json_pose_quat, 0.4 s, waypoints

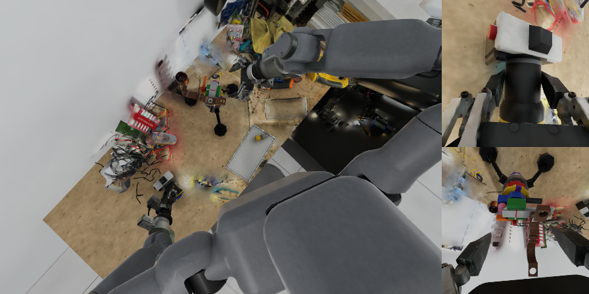R 447 -56 327, 27 46 -84, -91 42 -7, 88. L 207 329 35, 62 -21 -75, 30 -82 48, 50. Camera 172 95 1094, 11 -5 -99, -39 -92 0
{"right": {"position": [0.447, -0.056, 0.327], "rotation": [0.252, -0.526, 0.803, 0.123], "gripper": 0.088}, "left": {"position": [0.207, 0.329, 0.035], "rotation": [0.191, 0.908, 0.226, 0.296], "gripper": 0.050}}

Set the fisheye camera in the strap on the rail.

{"left": {"position": [0.201, 0.322, 0.040], "rotation": [0.195, 0.906, 0.225, 0.302], "gripper": 0.009}}
